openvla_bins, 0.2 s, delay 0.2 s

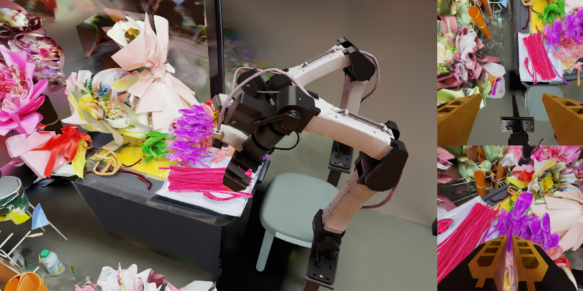R -9 -81 1143, -84 41 34, -26 -87 42, 6. L 42 58 840, -42 53 74, 34 -66 67, 94. Camera 931, -1 -73 -68

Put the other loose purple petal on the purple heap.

122 130 136 129 129 128 0 128 128 128 128 128 128 255
